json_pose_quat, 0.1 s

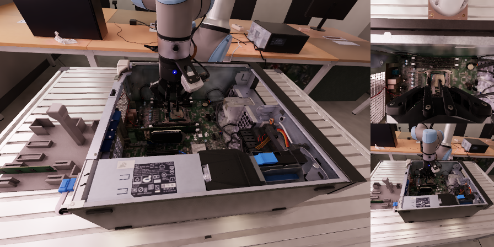R 317 -50 64, 0 0 -100, 0 100 0, 25. Camera 689 -77 389, -67 13 -73, 12 99 7
{"arm": {"position": [0.317, -0.050, 0.064], "rotation": [0.002, -0.001, 1.000, -0.001], "gripper": 0.025}}

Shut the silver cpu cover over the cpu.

{"arm": {"position": [0.317, -0.061, 0.059]}}
